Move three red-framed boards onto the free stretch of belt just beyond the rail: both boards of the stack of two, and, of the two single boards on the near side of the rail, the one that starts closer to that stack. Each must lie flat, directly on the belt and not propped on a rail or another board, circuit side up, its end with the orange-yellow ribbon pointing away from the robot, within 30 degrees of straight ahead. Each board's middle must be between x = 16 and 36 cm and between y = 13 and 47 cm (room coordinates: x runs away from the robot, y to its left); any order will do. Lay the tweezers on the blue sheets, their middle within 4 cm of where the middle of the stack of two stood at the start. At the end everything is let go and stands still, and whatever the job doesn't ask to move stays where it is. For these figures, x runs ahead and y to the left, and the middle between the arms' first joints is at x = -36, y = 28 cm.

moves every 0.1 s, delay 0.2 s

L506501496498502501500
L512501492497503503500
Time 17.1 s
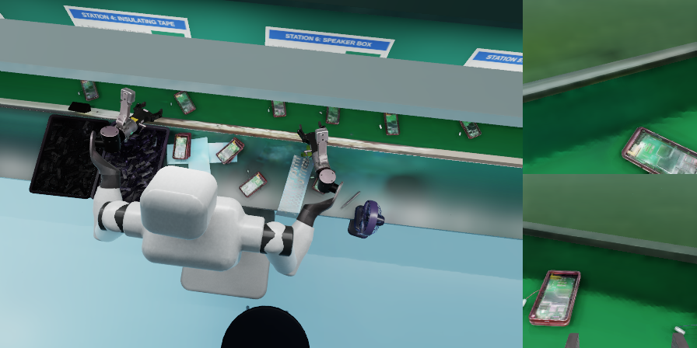C577 R544809374485529595599500516071e519801241 L384810392532558575592501460071e357795268

L525501485494507505500
L534503479491510507500
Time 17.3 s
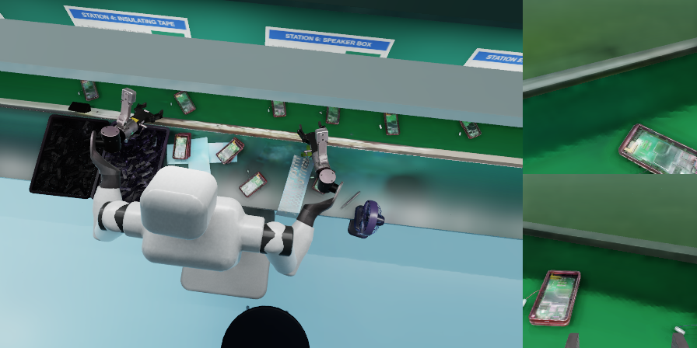C577 R544809374485529595599500516071e519801241 L386810391532560573591501459071e357795268

L540503475490512509500
L542502473489512509500
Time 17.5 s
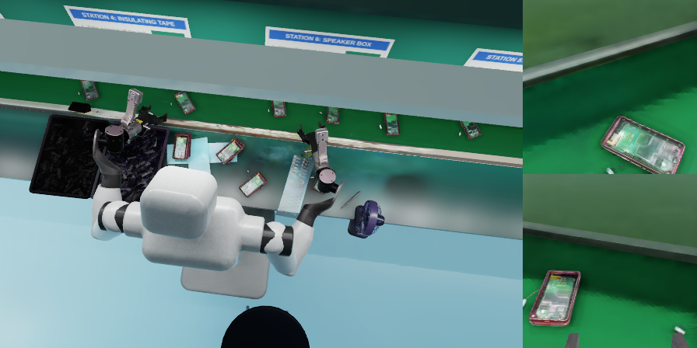C577 R544809374485529595599500516071e519801241 L391811387534566568589502454071e355794270

L543502473489513509500
L540507469487514514500e443426559
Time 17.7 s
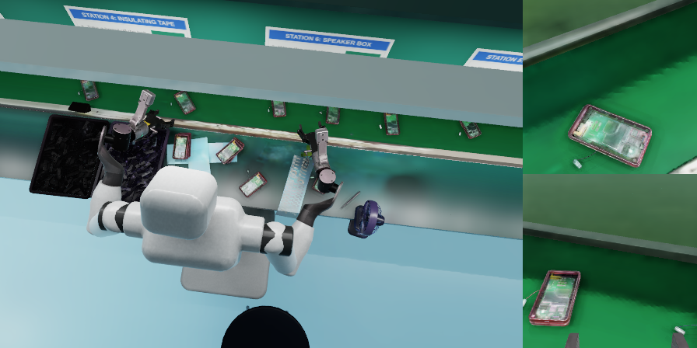C577 R544809374485529595599500516071e519801241 L399812382535572560585502447071e351791274

L544511462484515516500e459424570
L543512458483515517500e477428577
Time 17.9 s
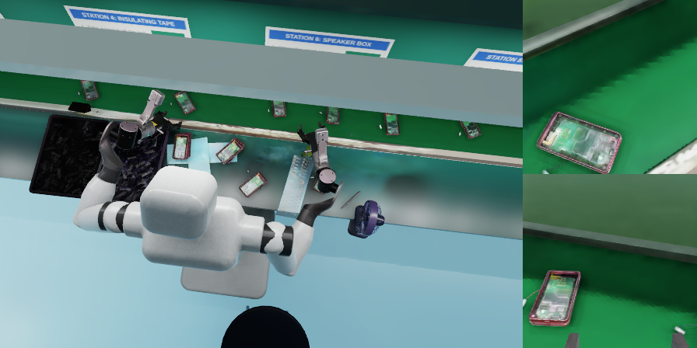C577 R544809374485529595599500516071e519801241 L407811379538575554581502441071e343783280

L540512458483515518500e496437577
L537510460484514518500e512448575
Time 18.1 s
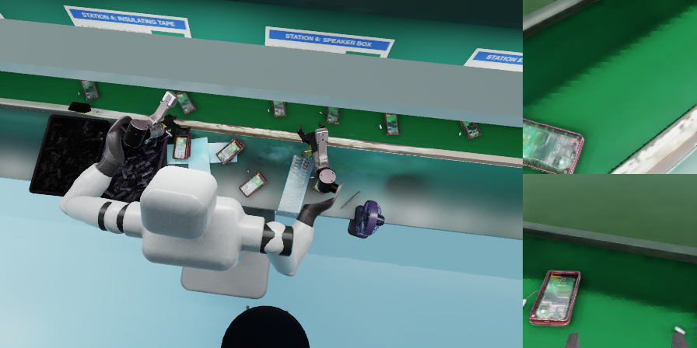C577 R544809374485529595599500516071e519801241 L417812374538581544575501434071e338774291

L536508465489511515500e522467561
L538505469495508510500e528483547
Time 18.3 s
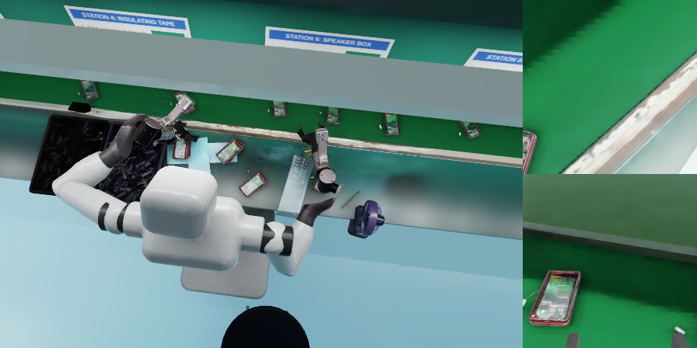C577 R544809374485529595599500516071e519801241 L425815366535588531569499427071e338765303

L540504471499505504500
L538505469
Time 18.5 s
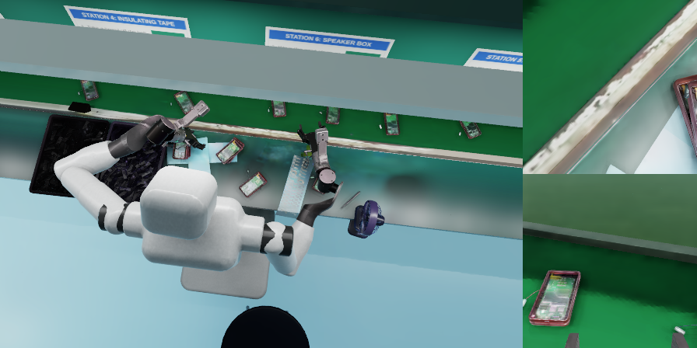C577 R544809374485529595599500516071e519801241 L433817358528593522564499423071e342760314

L538507466
L539507465500501500500e529498524
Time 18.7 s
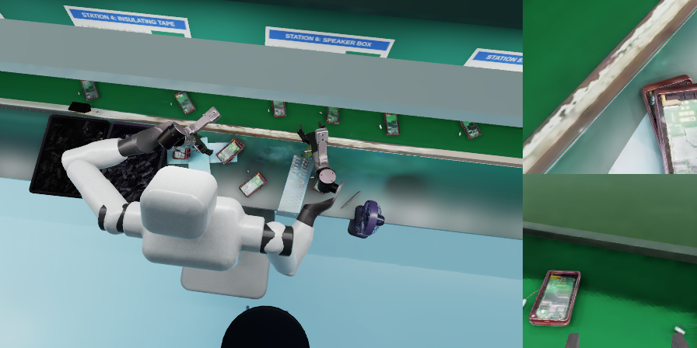C577 R544809374485529595599500516071e519801241 L440818353526594522563500422071e347760320

L539507464e534496526
L537507467
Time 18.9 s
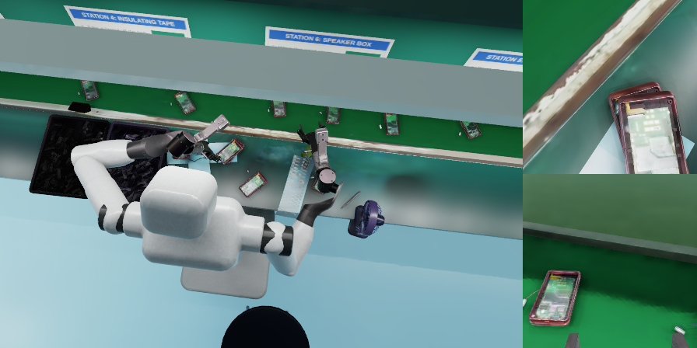C577 R544809374485529595599500516071e519801241 L448819346526594521563500422071e353761324

L538507465500501500500
L538508464e545502518
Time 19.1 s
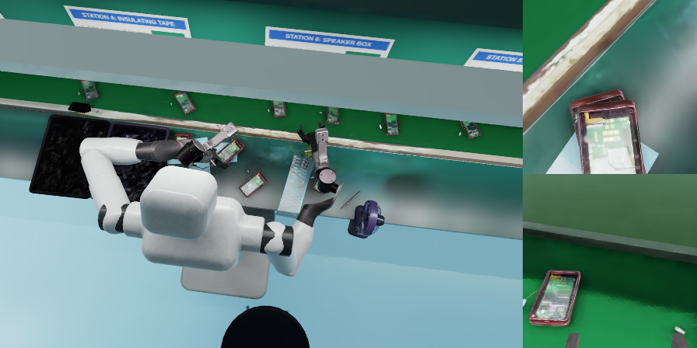C577 R544809374485529595599500516071e519801241 L456821340526594522563501422071e360761329

L537509463e549488522
L536508467
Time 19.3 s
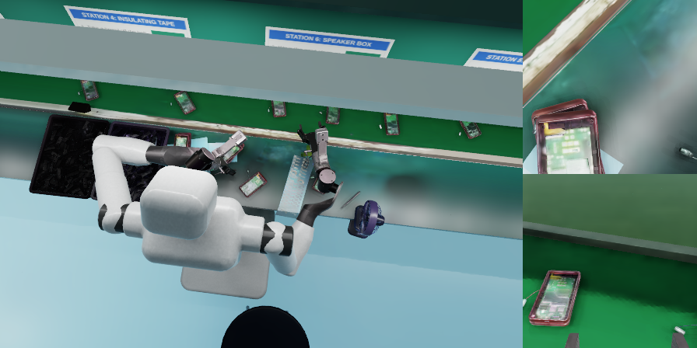C577 R544809374485529595599500516071e519801241 L463822333526594522563500423071e368763332

L535507469501500500500
L534507470e555483511
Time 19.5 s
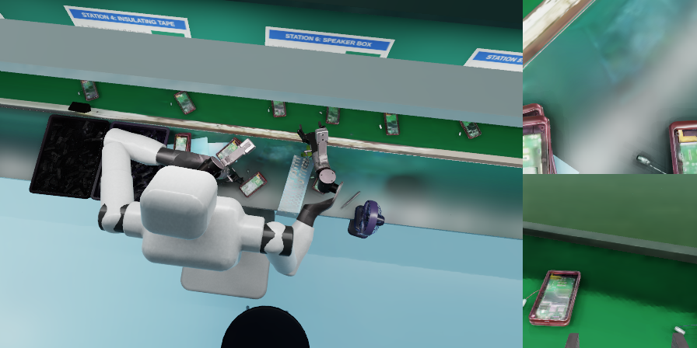C577 R544809374485529595599500516071e519801241 L471824325527594521564500423071e378761336

L525505479e542483507
L516503487
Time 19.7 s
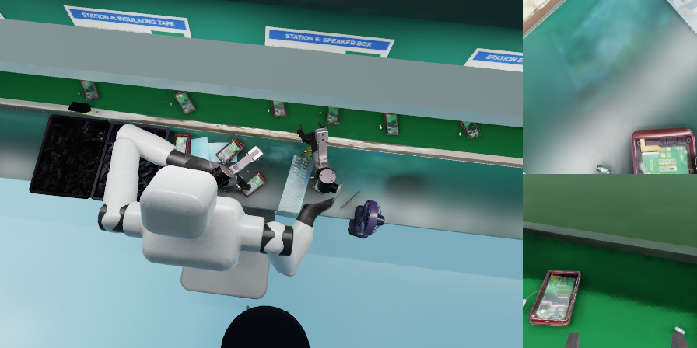C577 R544809374485529595599500516071e519801241 L478826319527594521564499424071e389759339

L507501495
L502500498e505495501
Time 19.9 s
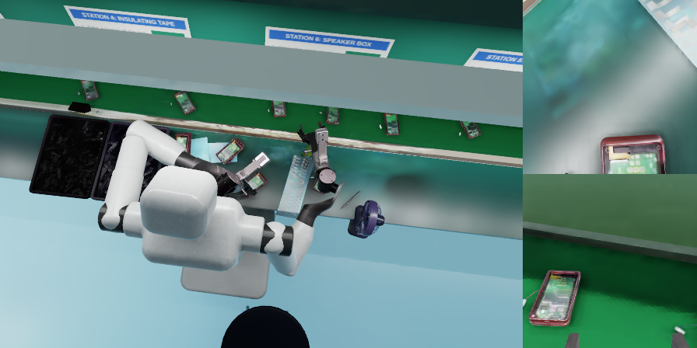C577 R544809374485529595599500516071e519801241 L483826315527594522564500423071e396756340

Le502495502
hold
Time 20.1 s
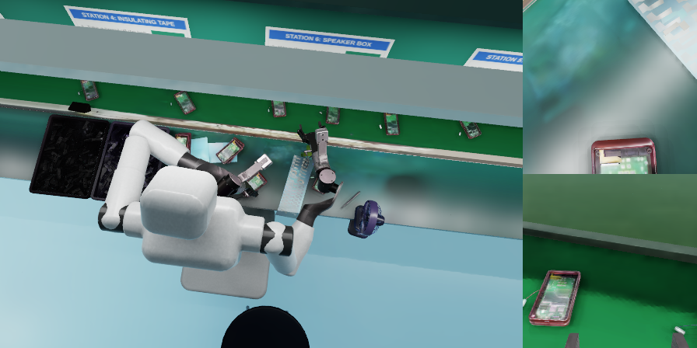C577 R544809374485529595599500516071e519801241 L484826314527594522564500423071e398756340

hold
hold
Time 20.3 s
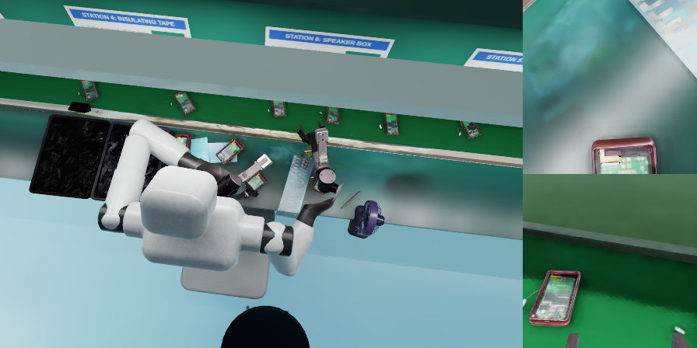C577 R544809374485529595599500516071e519801241 L484826314526594522564500423071e399755340

L501503499
L502505498
L502504498e507489503
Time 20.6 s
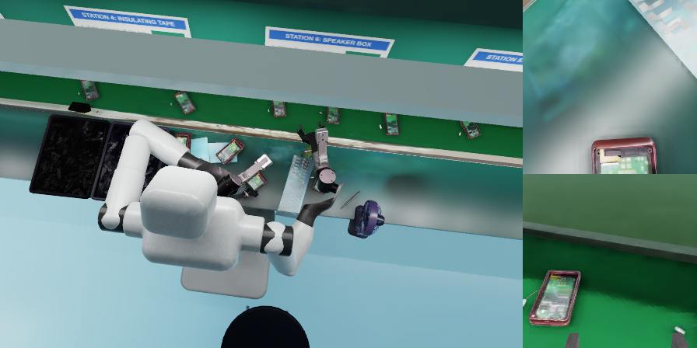C577 R544809374485529595599500516071e519801241 L484827314526594522564500423071e399755340

L501505499e508486503
L501505503
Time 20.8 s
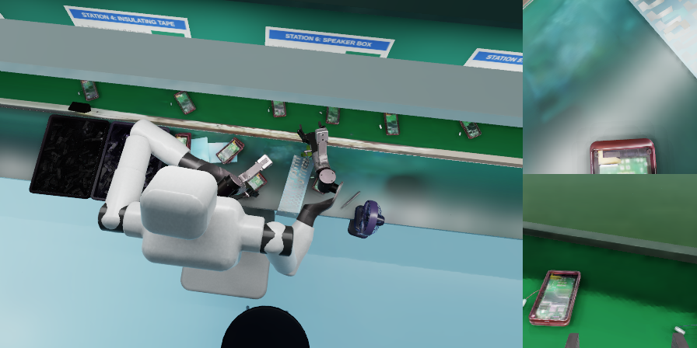C577 R544809374485529595599500516071e519801241 L484828313527594522564500423071e400754340

L500505501
L501506500
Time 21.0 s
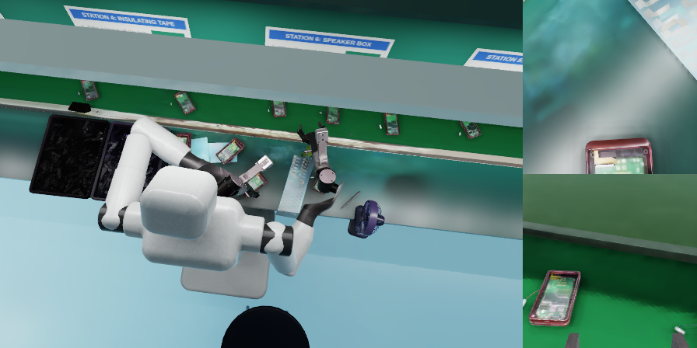C577 R544809374485529595599500516071e519801241 L485829313527594522564500423071e401752341

L501507500
L500506500e504494501
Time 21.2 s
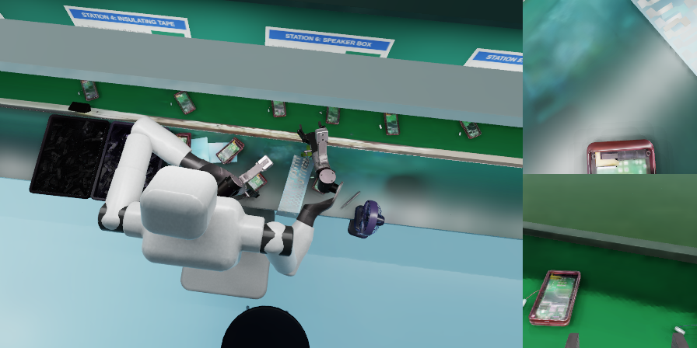C577 R544809374485529595599500516071e519801241 L485829314527594522564500423071e401752341

L500506500e504494501
L500506502
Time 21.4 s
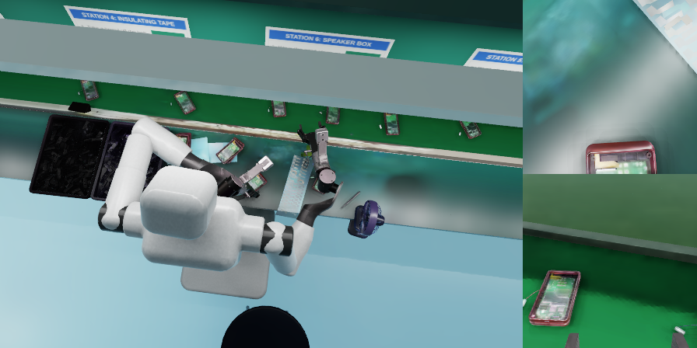C577 R544809374485529595599500516071e519801241 L485831313527594522564500423071e402752341

L500505501
L500504499
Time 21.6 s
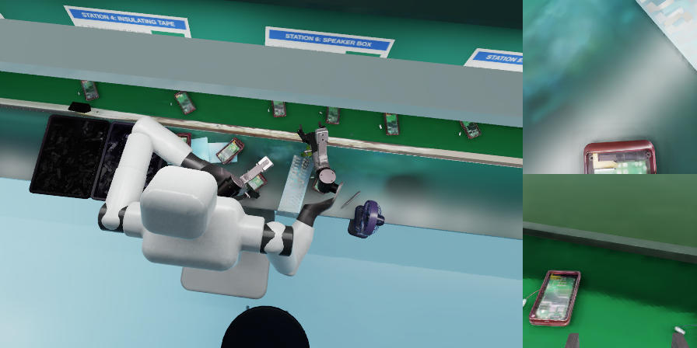C577 R544809374485529595599500516071e519801241 L485832314527594522564500423071e402751341

L500504499
L500504499
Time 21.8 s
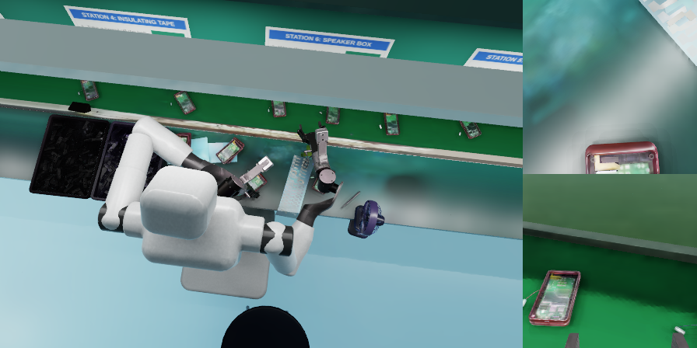C577 R544809374485529595599500516071e519801241 L485833314526594522564500423071e403751341

L500500500
hold
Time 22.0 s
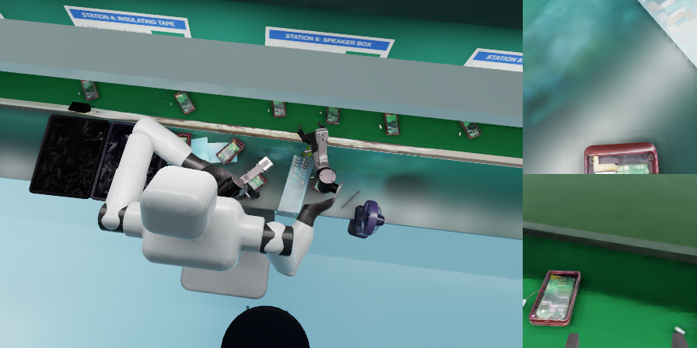C577 R544809374485529595599500516071e519801241 L485833314527594522564500423071e403751341

L500499500
hold
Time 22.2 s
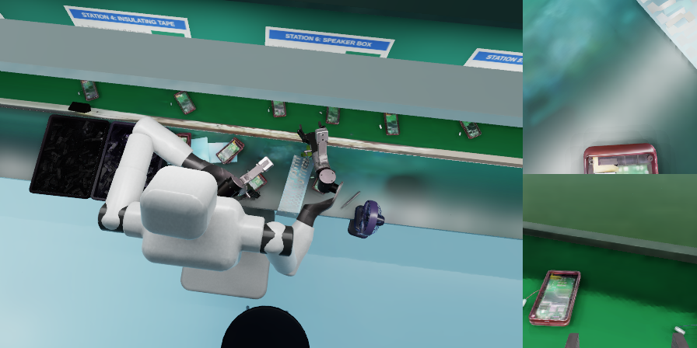C577 R544809374485529595599500516071e519801241 L485833314527594522564500423071e403752341

hold
hold
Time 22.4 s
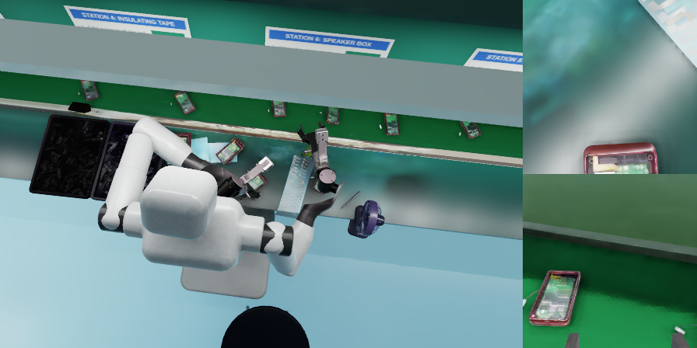C577 R544809374485529595599500516071e519801241 L485833314527594522564500423071e403751341

hold
L500500501501500500460
L500500500501500500460
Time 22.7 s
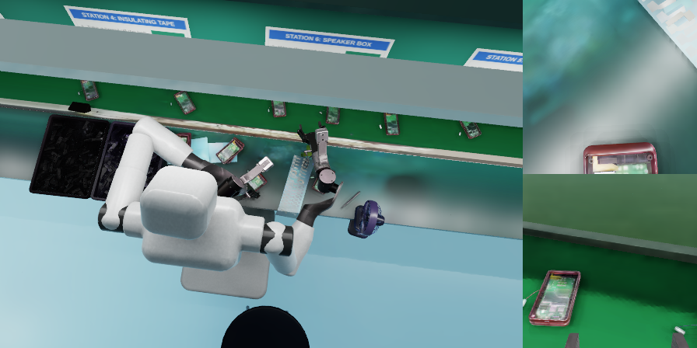C577 R544809374485529595599500516071e519801241 L485833314527594522564500423071e403751341

L500500500500500500460
L499499500500500500460
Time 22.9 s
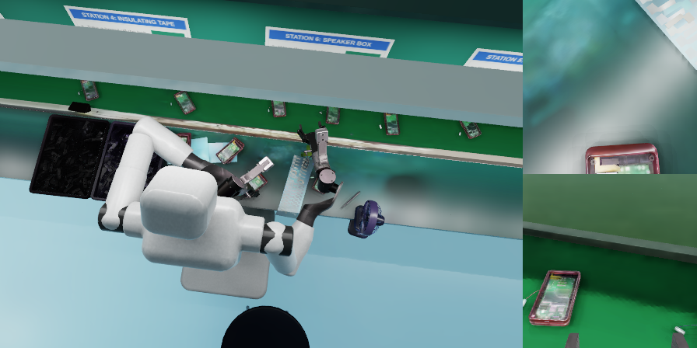C577 R544809374485529595599500516071e519801241 L486833314527594523564500423059e403751341

L501491501500500500460
L502484502500500500460
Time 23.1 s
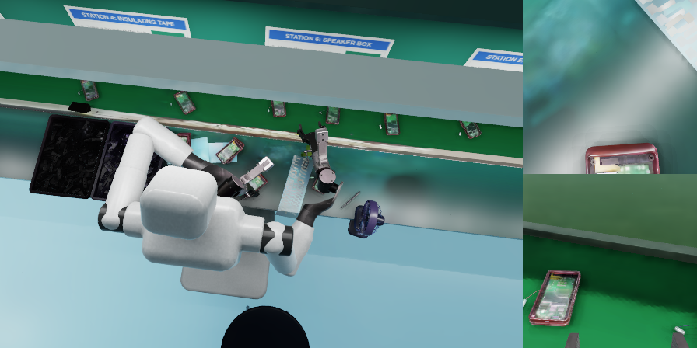C577 R544809374485529595599500516071e519801241 L485833314527594523564500423059e403751341

L505478514500498499490
L505476524500497499490
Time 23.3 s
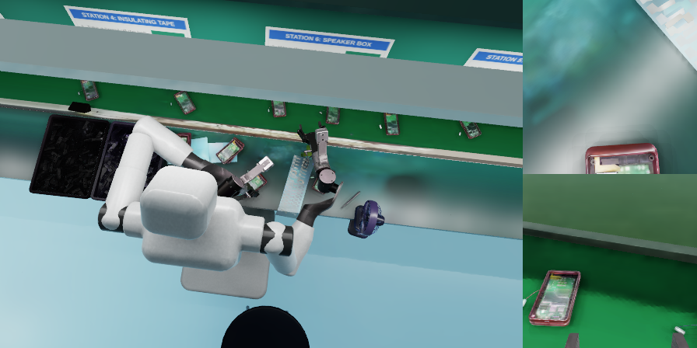C577 R544809374485529595599500516071e519801241 L485831314526594522564501423059e403750341

L505483544501493499490
L504491556501490499490
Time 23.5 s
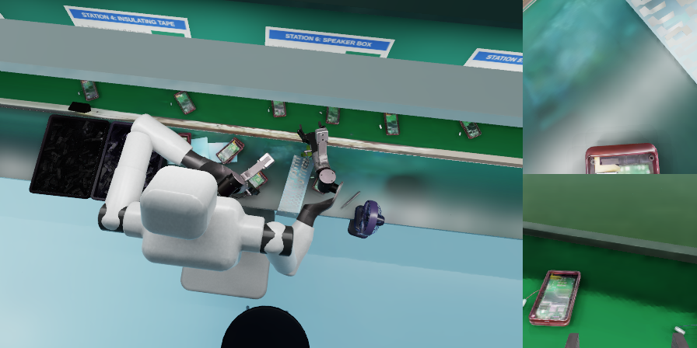C577 R544809374485529595599500516071e519801241 L486827316526594522565500424059e402748342

L502497564501489500490
L502499565501489500490
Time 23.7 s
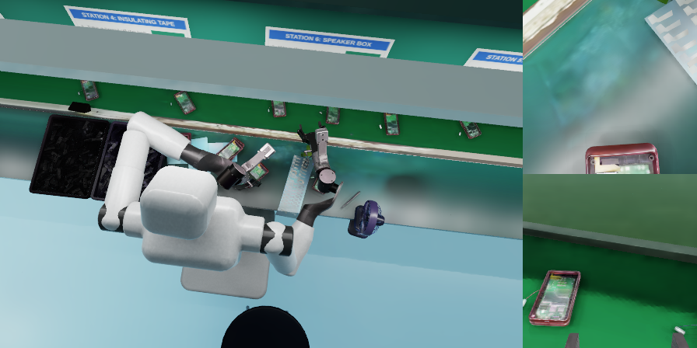C577 R544809374485529595599500516071e519801241 L487824326525594523568500427059e400746343

L502500566501488500490
L502500565500488499490e497510498
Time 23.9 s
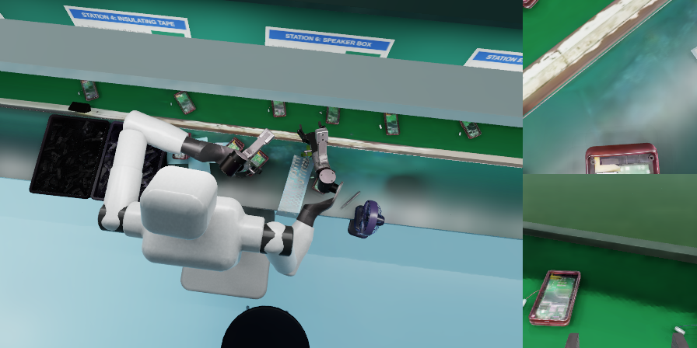C577 R544809374485529595599500516071e519801241 L487824338523594525573500432059e398744343

L502499565500488499490e500514497
L501502563500488500490
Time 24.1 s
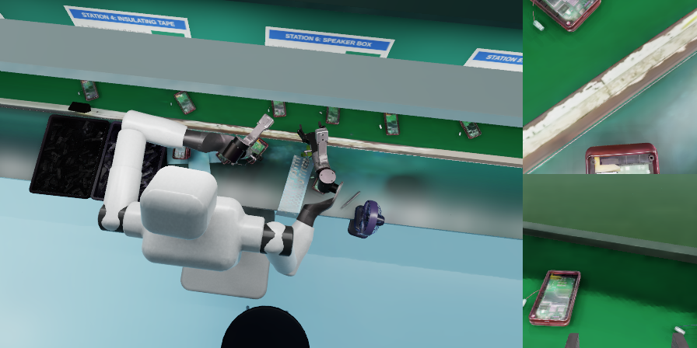C577 R544809374485529595599500516071e519801241 L488824351521594528579500438059e397744343

L502501563500489500490
L503501563500489499490e519511496
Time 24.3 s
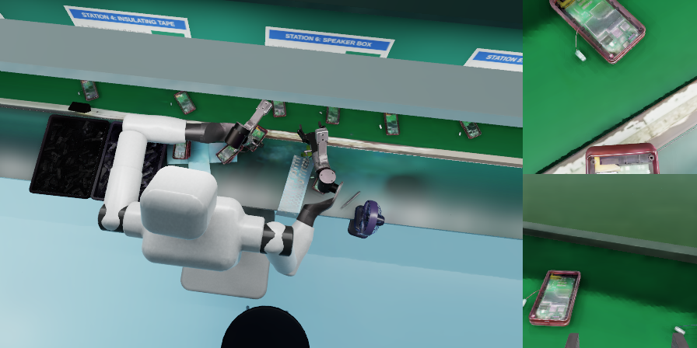C577 R544809374485529595599500516071e519801241 L488824365519594529584500445059e398747343

L502501562501489499490e523515494
L502506554499489499490
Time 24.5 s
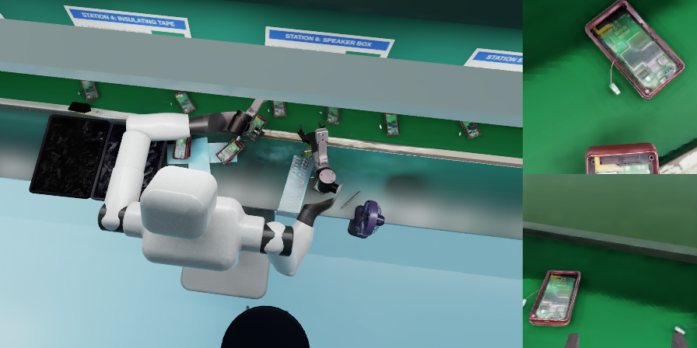C577 R544809374485529595599500516071e519801241 L488824378517594531587501451059e401747342

L502514539499492500490
L501520528500495500490
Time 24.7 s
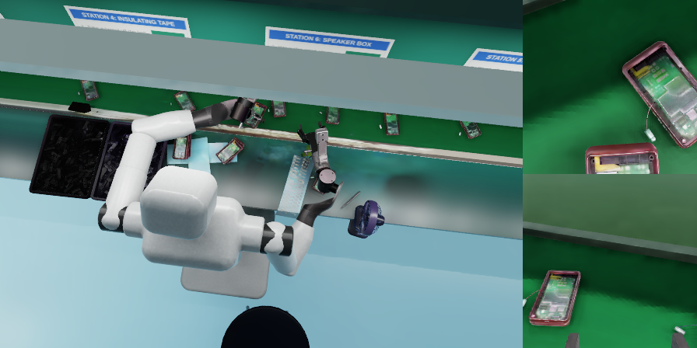C577 R544809374485529595599500516071e519801241 L488825390515593532591500458059e405750341

L501524512e517516491
L499524503e510517492
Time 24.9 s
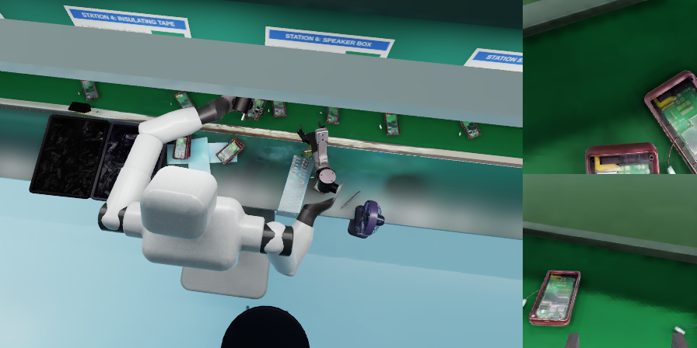C577 R544809374485529595599500516071e519801241 L489827398514593533593499462059e411751340

L502518495
L501509497
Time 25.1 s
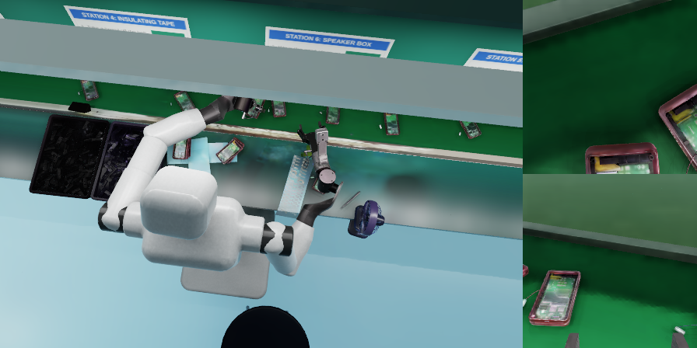C577 R544809374485529595599500516071e519801241 L488832401513593534593500463059e414753338

L501504500
L501502500
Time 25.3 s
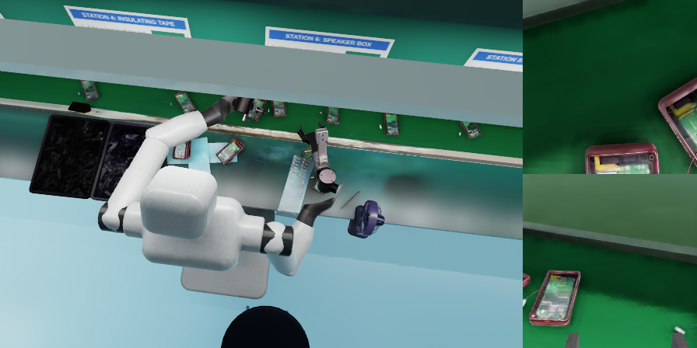C577 R544809374485529595599500516071e519801241 L489835400513594533593500463059e415755337

hold
hold
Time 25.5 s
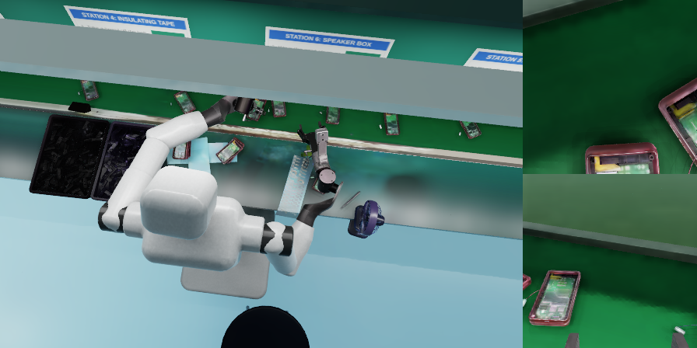C577 R544809374485529595599500516071e519801241 L489835400513594533593500464059e415755337

hold
L500501499500500500514
L500500499500500500513
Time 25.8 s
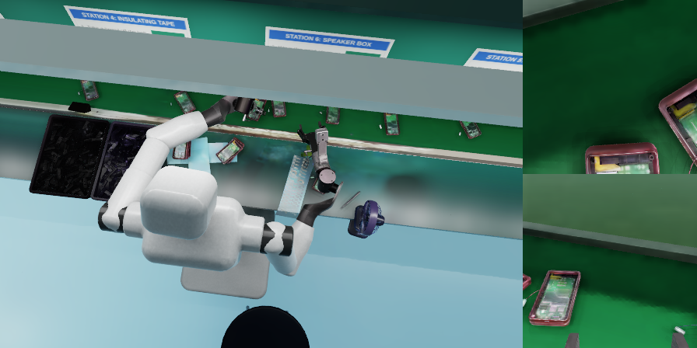C577 R544809374485529595599500516071e519801241 L489835400513594533593500464059e415755337

L500494498500500500511
L498488498
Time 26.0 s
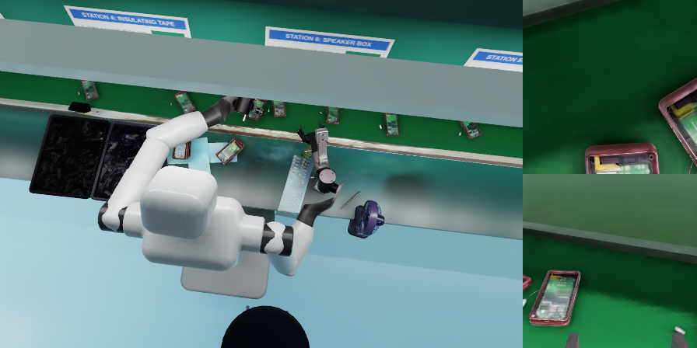C577 R544809374485529595599500516071e519801241 L489835400513594533593500463063e415755337

L496476493501500499500
L493467488502502499500
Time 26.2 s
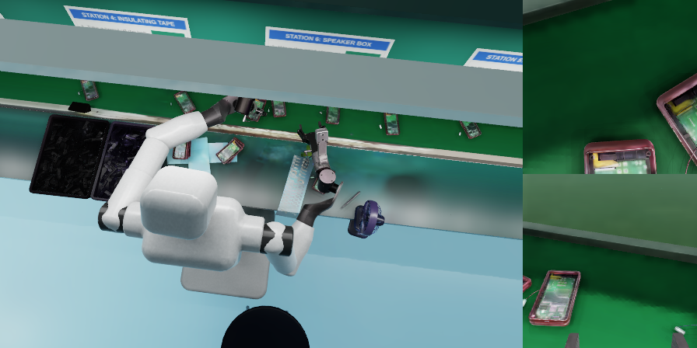C577 R544809374485529595599500516071e519801241 L489834399513594532593500463070e414755337

L486473474506507496500
L479481462510510493500
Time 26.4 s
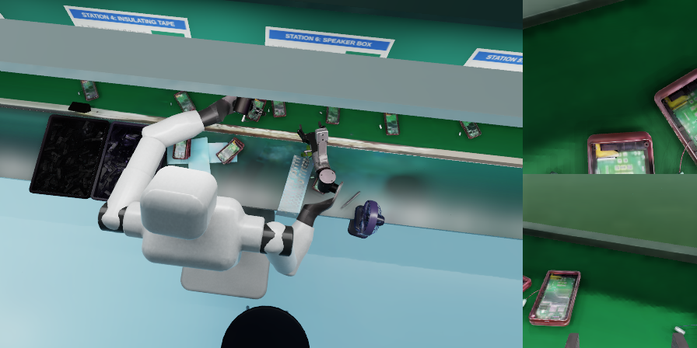C577 R544809374485529595599500516071e519801241 L487829397513594533593500463070e409754339

L470493449511513492500e423517494
L468498442511515491500e424518484
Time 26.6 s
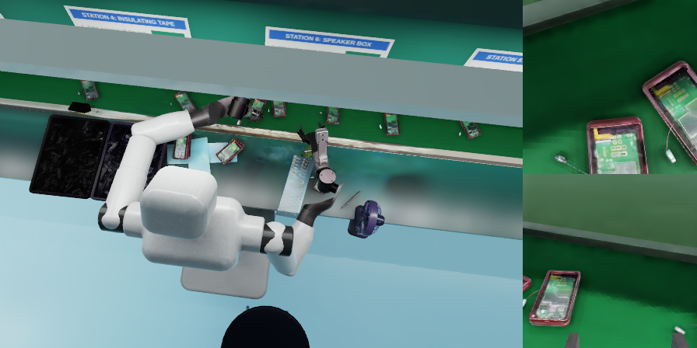C577 R544809374485529595599500516071e519801241 L485824392518591538591499458070e399754340

L467501438511516491500
L467501438511516492500
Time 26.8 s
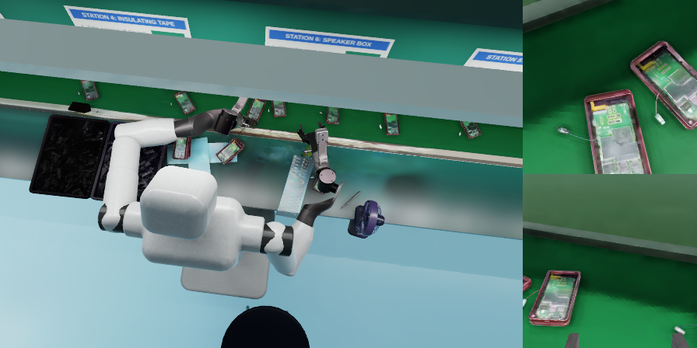C577 R544809374485529595599500516071e519801241 L479822382528585544586498449070e383757339

L468501440510514492500
L468501443510513492500e443504462
